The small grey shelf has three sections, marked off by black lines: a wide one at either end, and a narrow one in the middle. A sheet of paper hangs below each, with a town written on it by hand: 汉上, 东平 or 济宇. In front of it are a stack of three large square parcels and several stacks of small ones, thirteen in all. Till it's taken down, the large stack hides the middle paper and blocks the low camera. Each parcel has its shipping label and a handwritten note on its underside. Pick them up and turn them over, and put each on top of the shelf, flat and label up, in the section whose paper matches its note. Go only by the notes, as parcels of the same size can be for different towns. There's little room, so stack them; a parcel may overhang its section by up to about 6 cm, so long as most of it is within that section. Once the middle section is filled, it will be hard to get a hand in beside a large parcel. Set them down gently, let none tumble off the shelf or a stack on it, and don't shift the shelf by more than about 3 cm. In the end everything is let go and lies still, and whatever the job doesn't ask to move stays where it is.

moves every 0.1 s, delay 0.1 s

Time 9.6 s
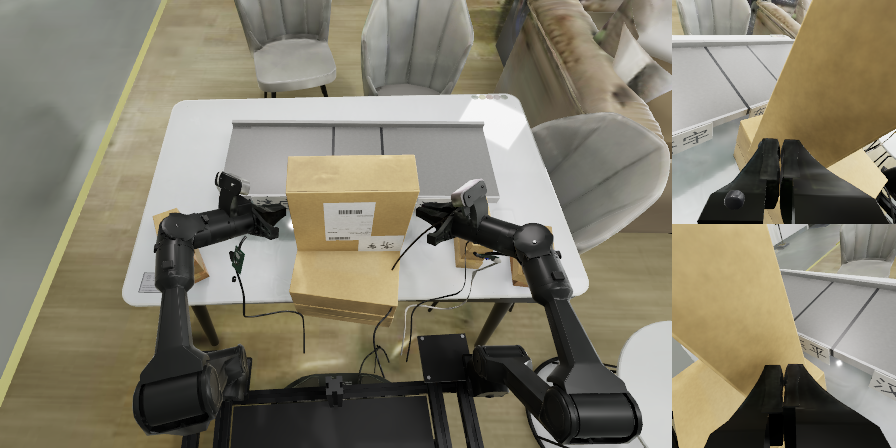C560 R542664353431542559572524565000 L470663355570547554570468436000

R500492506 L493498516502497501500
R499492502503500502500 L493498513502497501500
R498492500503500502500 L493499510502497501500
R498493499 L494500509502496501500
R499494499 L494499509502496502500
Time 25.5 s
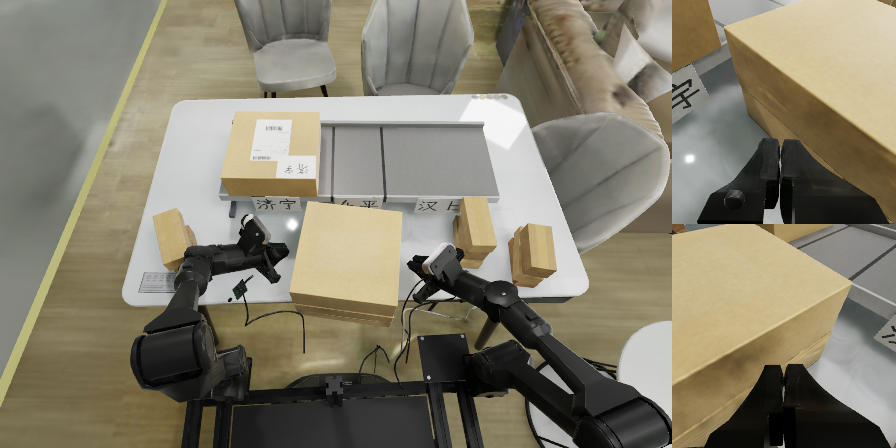C560 R543701339442555560570497571000 L467704351568560543557495418000

R496510496494498500500 L502503498497501498500
R498505498497499500500
R499502499
hold
hold
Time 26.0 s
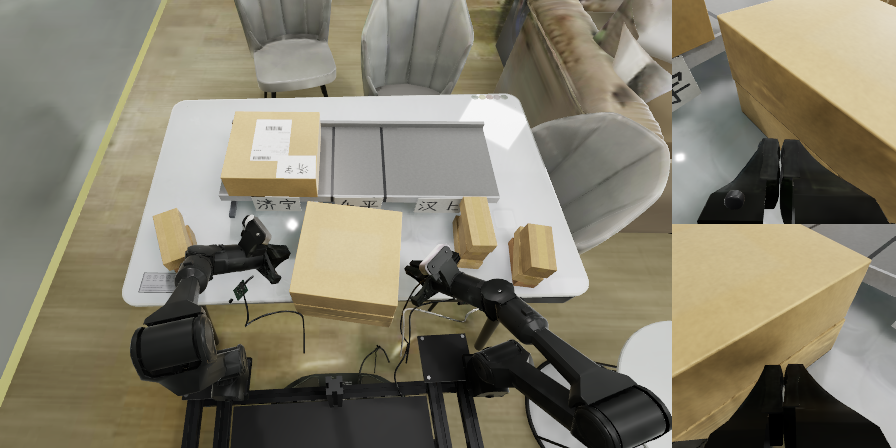C560 R542704338441558555569502572000 L467705350569560541556491418000

hold
hold
R495497500501501501500 L509498498500501498500
R490495500 L517496496500501497500
R481495503501502502500 L526496494
R476496507501504502500 L530498494
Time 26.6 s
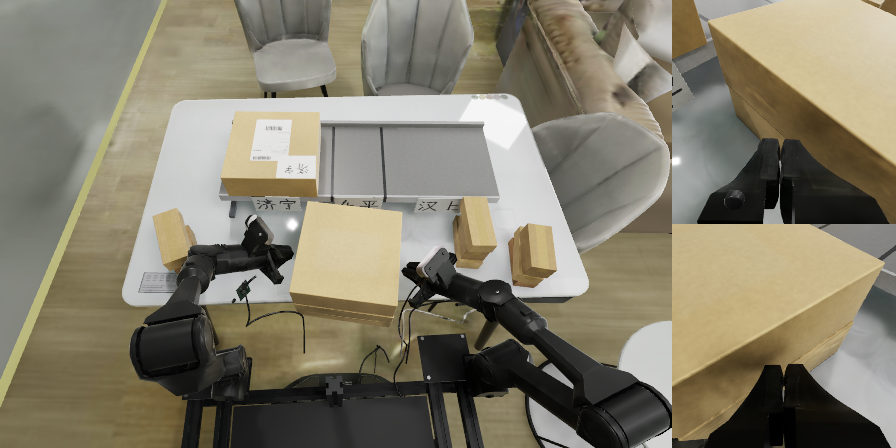C560 R539704336439558554567502574000 L471704349571558539554490416000

R483491510500505503500 L520495498499497499500
R488486507499503505500 L516491493496499496500
R489474505496500510500 L517480488492500491500
R489464506494499513500 L516469488490498488500
R488455507493499516500 L516458489489497486500
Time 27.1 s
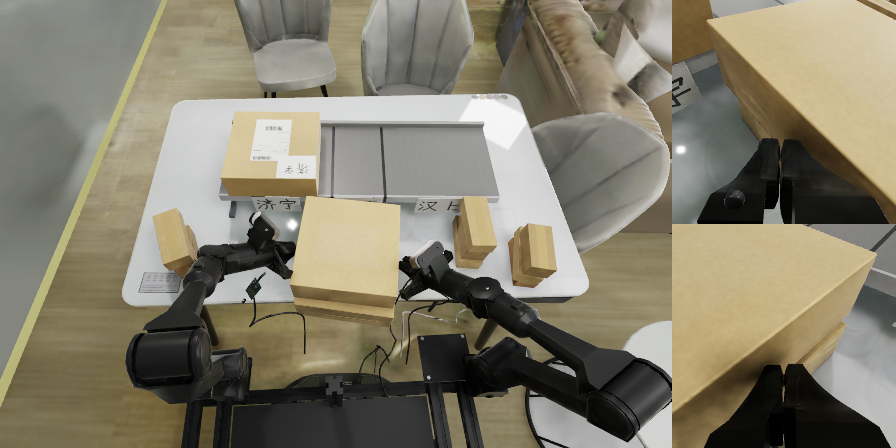C560 R538703341444559559575506566000 L472703352566559546565486425000

R487449507492499518500 L516453490488496485500
R488446506492499519500 L516452489487496484500
R488444506492499519500 L516452489487496484500
R488445505491499519500 L516452489487496484500
R488446505490499519500 L516451490488496484500
